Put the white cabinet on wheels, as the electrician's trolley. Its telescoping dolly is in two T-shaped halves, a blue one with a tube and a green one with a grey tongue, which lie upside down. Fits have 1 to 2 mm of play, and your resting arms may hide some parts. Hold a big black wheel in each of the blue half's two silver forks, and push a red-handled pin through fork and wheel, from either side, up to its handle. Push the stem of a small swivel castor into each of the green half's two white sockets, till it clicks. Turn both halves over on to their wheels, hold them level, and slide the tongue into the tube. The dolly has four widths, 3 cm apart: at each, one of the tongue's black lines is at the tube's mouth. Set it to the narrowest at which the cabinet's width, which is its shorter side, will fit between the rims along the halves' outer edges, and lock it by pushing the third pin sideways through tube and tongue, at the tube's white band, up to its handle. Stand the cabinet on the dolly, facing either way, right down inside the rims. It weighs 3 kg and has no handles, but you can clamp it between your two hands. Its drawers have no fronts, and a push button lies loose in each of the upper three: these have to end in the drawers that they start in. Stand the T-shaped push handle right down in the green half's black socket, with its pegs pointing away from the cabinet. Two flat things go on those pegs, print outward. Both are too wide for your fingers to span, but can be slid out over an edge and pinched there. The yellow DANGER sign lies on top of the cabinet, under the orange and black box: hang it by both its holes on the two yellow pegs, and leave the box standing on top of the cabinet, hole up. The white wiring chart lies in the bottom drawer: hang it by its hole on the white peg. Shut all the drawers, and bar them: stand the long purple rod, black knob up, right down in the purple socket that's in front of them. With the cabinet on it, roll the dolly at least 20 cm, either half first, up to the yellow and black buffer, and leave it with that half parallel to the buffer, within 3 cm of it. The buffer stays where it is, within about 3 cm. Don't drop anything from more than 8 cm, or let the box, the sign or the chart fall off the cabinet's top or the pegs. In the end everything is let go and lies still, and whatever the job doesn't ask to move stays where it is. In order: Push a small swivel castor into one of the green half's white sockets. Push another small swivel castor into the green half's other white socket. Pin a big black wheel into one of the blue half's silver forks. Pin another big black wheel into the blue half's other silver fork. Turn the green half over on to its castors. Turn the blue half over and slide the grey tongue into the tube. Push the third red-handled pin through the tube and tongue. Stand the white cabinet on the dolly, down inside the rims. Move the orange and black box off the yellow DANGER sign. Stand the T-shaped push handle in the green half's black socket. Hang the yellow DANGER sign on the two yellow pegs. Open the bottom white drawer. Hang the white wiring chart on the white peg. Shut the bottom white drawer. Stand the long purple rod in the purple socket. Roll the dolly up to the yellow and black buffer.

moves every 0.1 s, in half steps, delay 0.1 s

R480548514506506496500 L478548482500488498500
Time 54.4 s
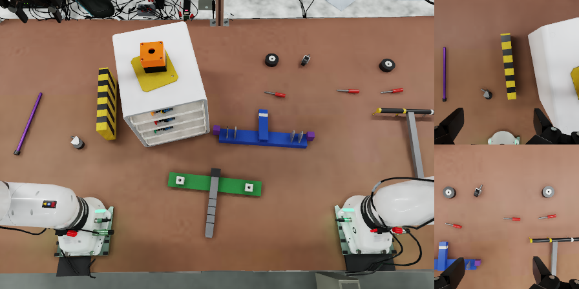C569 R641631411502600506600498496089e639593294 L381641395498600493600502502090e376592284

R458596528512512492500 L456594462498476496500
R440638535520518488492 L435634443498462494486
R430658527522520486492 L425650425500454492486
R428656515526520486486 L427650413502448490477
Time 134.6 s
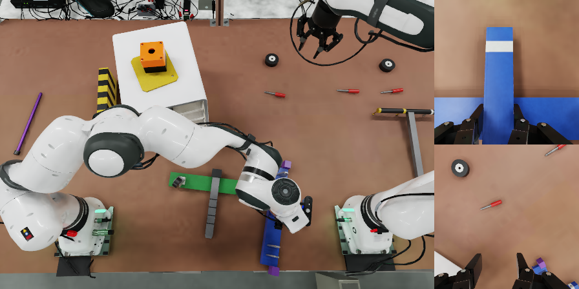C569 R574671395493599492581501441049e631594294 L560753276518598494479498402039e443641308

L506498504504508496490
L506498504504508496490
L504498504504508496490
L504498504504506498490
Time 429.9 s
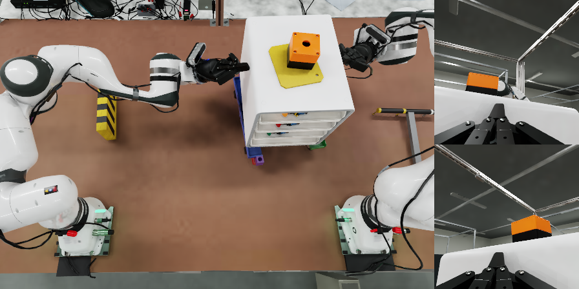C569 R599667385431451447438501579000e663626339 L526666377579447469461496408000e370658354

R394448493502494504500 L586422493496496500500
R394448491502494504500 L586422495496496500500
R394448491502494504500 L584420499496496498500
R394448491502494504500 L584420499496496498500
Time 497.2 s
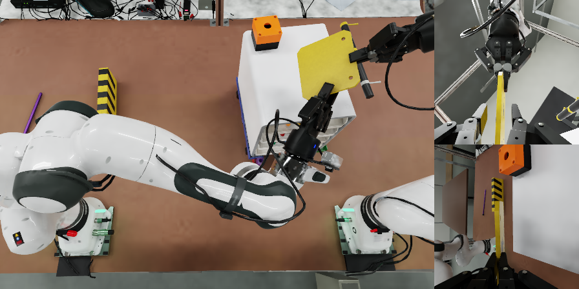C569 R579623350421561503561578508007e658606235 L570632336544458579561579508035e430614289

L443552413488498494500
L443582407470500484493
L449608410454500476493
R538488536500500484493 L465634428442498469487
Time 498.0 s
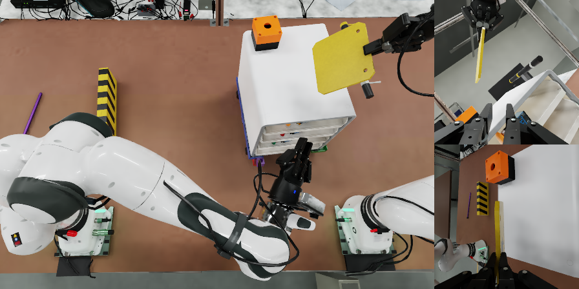C569 R589620356432573506574567509007e657602241 L562665314541488590572565475018e434617285

R613424643491496430493 L524690494430474461493
R615464649489494428493 L526690498430468461487
R617496649489496426493 L526692500430466461493
R611546641489494434493 L528692508430460463492
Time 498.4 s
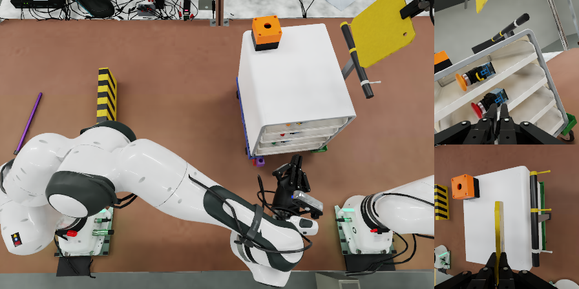C569 R608610372462592505592537508007e649594263 L564692312532514594585540465005e442628288

R603580627491492440493 L526692516430458463500
R589612605490492454493 L520670538434456465500e542600520
R577630587492490462493 L513650558438454469500e530588530
R559644571496490478493 L507602568454462476500
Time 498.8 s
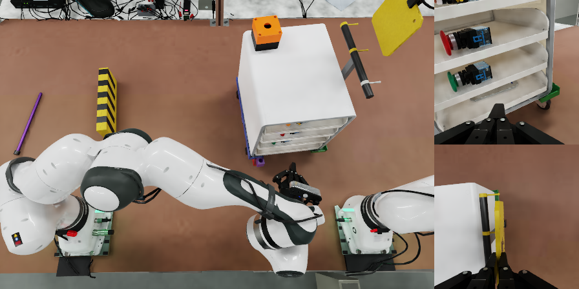C569 R623622391492600501600508507007e642592281 L567717315521541589595513471000e449641291

R545660556498492488493 L501562568470472484500
R524656538498492496493 L498536552482482490500
R506648522498492498493 L494524532490488494500
R486616510498492498493 L494518518494490496500
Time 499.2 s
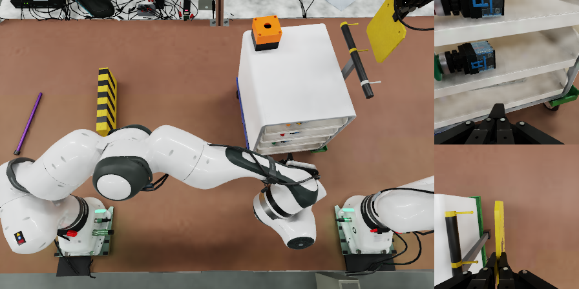C569 R629644401499600500600501507007e641592285 L568726327515553583598502481000e449646297

R474588502498492498493 L492518512496492498500
R470558496498492500493 L494518504498494498500
R470540494 L494518500498494498500
R476528496 L494518498498494498500
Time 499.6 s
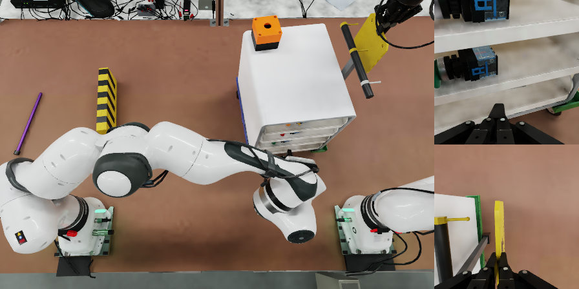C569 R625656402500600500600500509007e640592285 L567726329514554583598501482000e449646298

R478524496 L494518498498494498500
R484520496 L494518498498494498500
R490516496 L494518498498494498500
R492514496 L494518498
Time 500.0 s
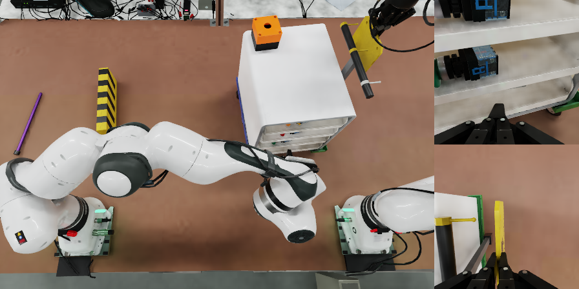C569 R623658402500600500600500510007e640592285 L567726329514554583599501483000e449646298

R494512496 L496514500
R494510496 L498508500
R494510496
R496506496 L500496500
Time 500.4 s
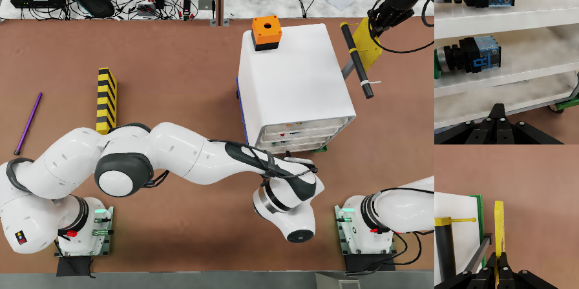C569 R622659401500600499600500510007e640592285 L567728329513555583599500484000e449647299

R496502498 L500494500
L498494498
L498496498
hold
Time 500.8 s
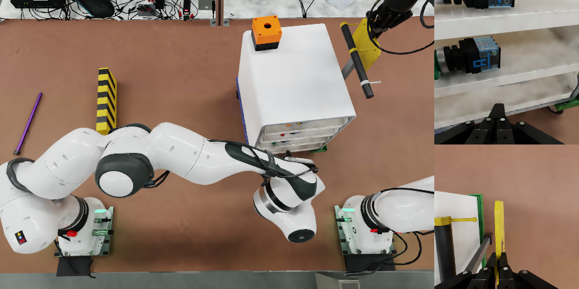C569 R622660401500600499599500510007e640592285 L567728329513555583599500485000e449647298

hold
hold
hold
hold
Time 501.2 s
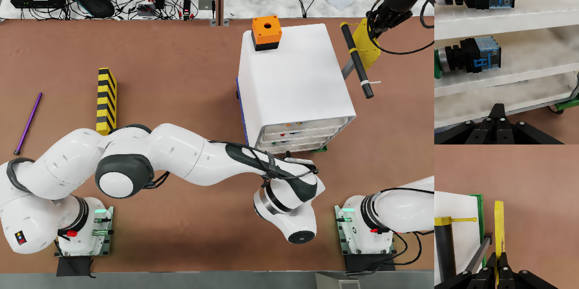C569 R622660401500600499599500510007e640592285 L567728328512554583599500485000e450647298

hold
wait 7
R494500498
R488498498502500498493
R482496498
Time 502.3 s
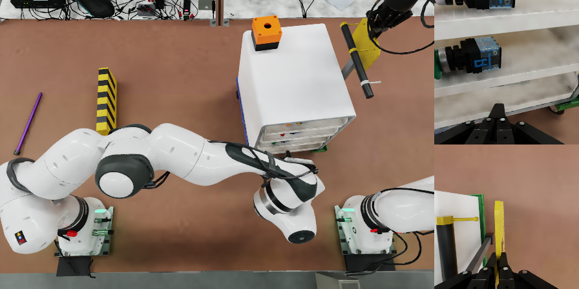C569 R621660401499600499599501511007e640592285 L567728329512554583599500485000e450647298

R480494498
R478494498
R478494498
R480496498502502498493
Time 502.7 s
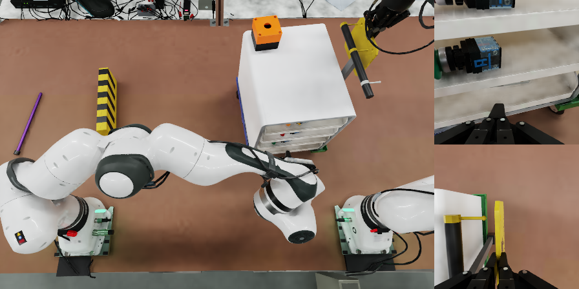C569 R619659401499600500599501512007e640592284 L567728329512554583599500485000e450647298

R486496500
R490498500
R494498500
R494498500
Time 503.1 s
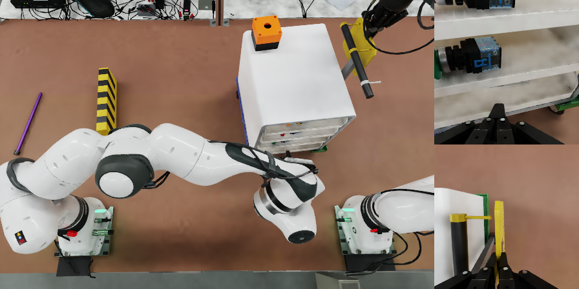C569 R618659401499600500599501513007e640592284 L567728329512554583599500485000e450647298

R494498500
R496500500
hold
hold
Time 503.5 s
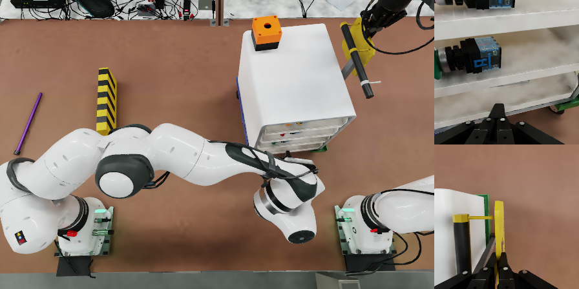C569 R617659400499600500599501512007e640592284 L567728329512554583599500485000e450647298

R506500502
R506500502
R506500502
R504500502
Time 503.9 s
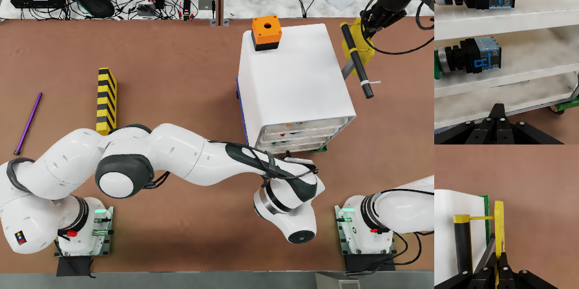C569 R616659400499600501599501511007e640592284 L567728329512554583599500485000e450647298

hold
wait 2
R496500500
R488500500
R488500500
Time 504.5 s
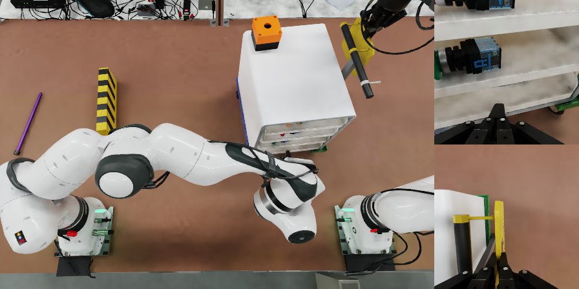C569 R616659400500600501599500511007e640592284 L567728329512554583599500485000e450647298

R486500500
R484502500
R486502500
R482502500
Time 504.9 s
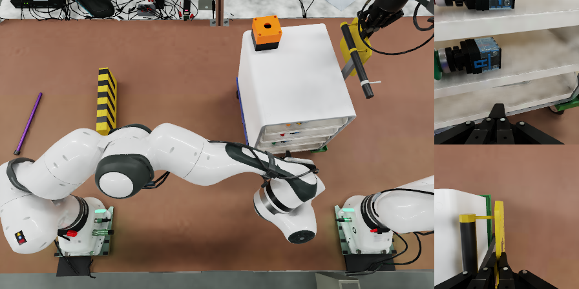C569 R614658400500600501599500511007e639592284 L567728329512554583599500485000e450647298

R482502500500502498493
R482502500
R486502502
R492502502
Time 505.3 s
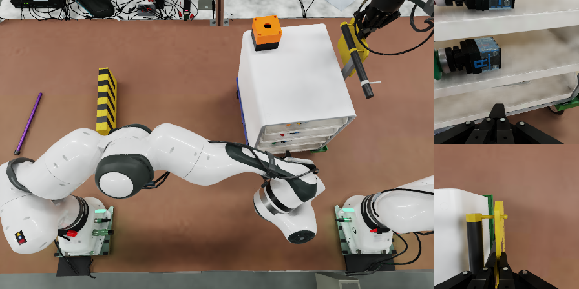C569 R612658400500600501599500511007e639592284 L567728329512554583599500485000e450647298

R496502504
R498502504
R498502504
R498502504
R498502504
R498502504
R498502504
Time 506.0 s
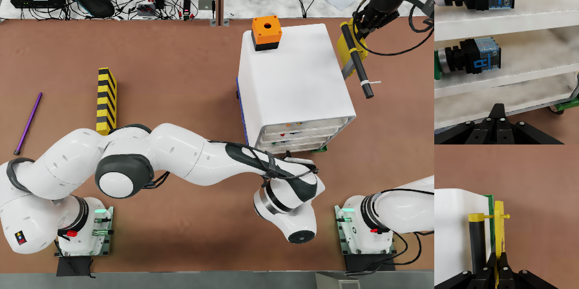C569 R611658399501600501599499511007e639592284 L567728329512554583599500485000e450647298

R500502504
R502502504
R502502504
R502502504
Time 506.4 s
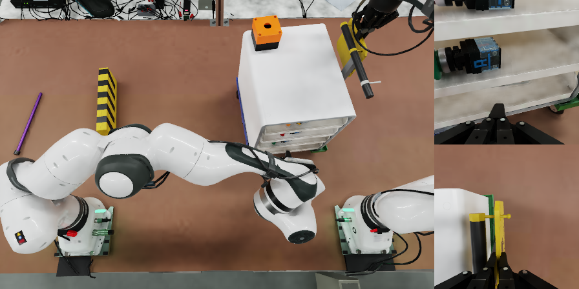C569 R611658399501600501599499511007e639592284 L567728329512554583599500485000e450647298

R500502504
R498502504
hold
hold
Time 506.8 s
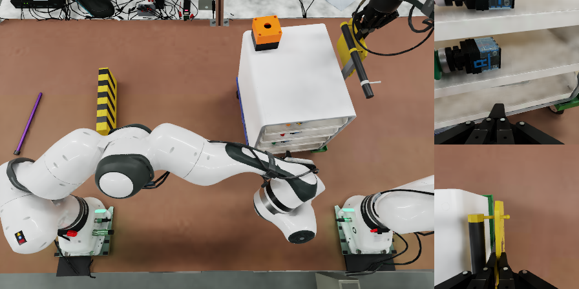C569 R611659400501600501599499510007e639592284 L567728329512554583599500485000e450647298

hold
hold
hold
hold
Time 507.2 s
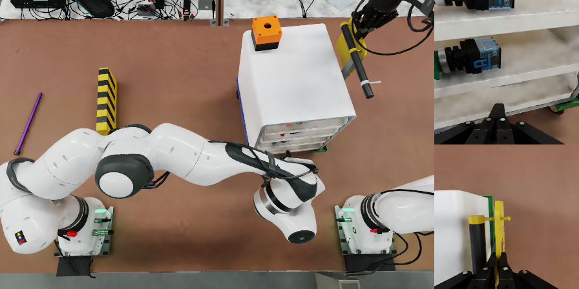C569 R611659400501600501599499511007e639592284 L567728329512554583599500485000e450647298

hold
R500500498498500500514
R502500498498500500508
R502500498498500500508
hold
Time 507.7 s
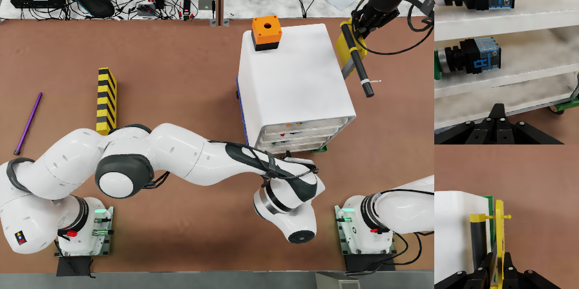C569 R611658400501600501599499510016e639592285 L567728329512554583599500485000e450647298

R502502496
R502502496
hold
hold
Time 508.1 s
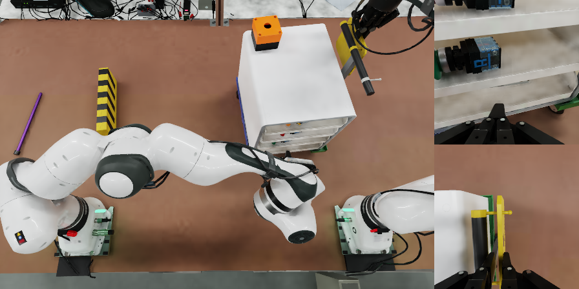C569 R611659400501600501599499510014e639592285 L567728329512554583599500485000e450647298

hold
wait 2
R500476500 L498500514
R500450500 L496500528
R502426500 L496500540
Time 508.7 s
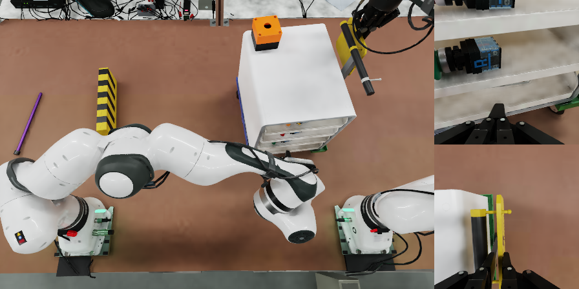C569 R611657400501600500599499510014e639592285 L567728329512554583599500485000e449647298

R504414500 L494500546
R528442496502498500534 L494500548
R550474494500498500534 L494498546
R560500493500498500533 L498512530
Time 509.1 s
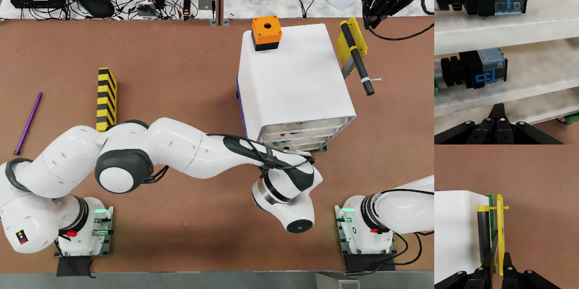C569 R613646399501600500599499510023e639592285 L566729336512555583599500486000e448647301

R560512489500498500519 L500528516
R546510484500498500506 L502538500
R534510480 L504544492
R520508480 L508542472502506500500
